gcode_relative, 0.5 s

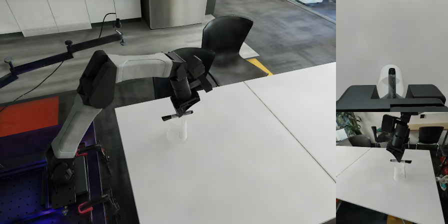R 462 101 149, 31 -1 -95, 0 -100 1, 13. Camera 211 -426 773, 25 64 -73, 94 -34 2

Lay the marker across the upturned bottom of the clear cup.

G91 G1 X0.1 Y0.1 Z0.0 A0.0 B0.1 C-0.1 S7.4
